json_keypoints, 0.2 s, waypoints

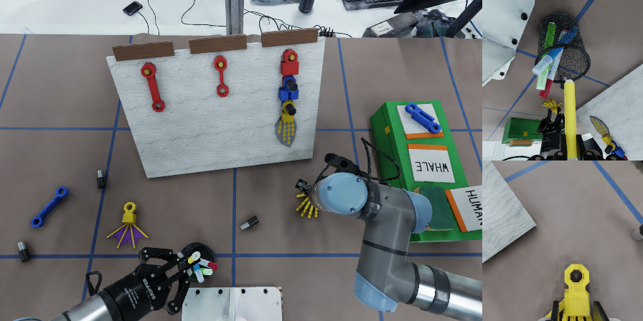R 367 -246 28, 19 -12 -97, -52 -86 0, 44. L 197 80 216, 46 -66 -59, 84 54 5, 14. Camera 199 -14 797, 34 -2 -94, -1 -100 2
{"right": {"points": [344.0, -231.8, 144.8, 383.2, -218.6, 27.7, 350.3, -273.3, 28.0]}, "left": {"points": [141.6, 158.8, 286.8, 211.3, 88.8, 216.6, 182.9, 70.6, 214.8]}}

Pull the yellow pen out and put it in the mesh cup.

{"right": {"points": [342.8, -230.0, 155.3, 381.9, -216.9, 38.3, 349.3, -271.2, 38.4]}, "left": {"points": [156.4, 155.2, 267.9, 220.3, 81.4, 197.5, 203.5, 70.5, 196.4]}}
